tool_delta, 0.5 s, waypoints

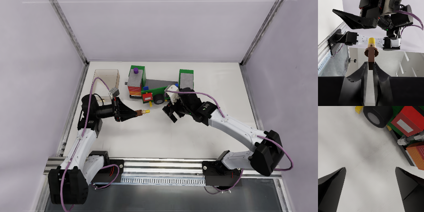R 76 787 437, -50 66 55, 64 -15 76, 88. L -116 692 362, 97 5 24, 4 -100 7, 10. Camera 956, 0 87 50, 100 1 0

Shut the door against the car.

R511492567459527529501 L501510496495505506490
